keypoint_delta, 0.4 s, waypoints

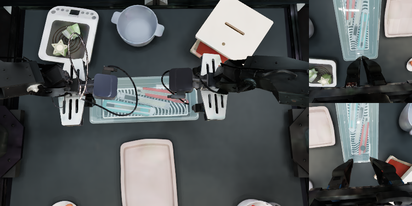R 100 616 120, -33 94 -1, -3 0 100, 54. L -170 616 109, 26 97 -1, 4 -2 -100, 0. Camera 697, -1 99 16, 100 1 0

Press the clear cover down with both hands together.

R510456500503502498502500507 L492452499500501480497501526
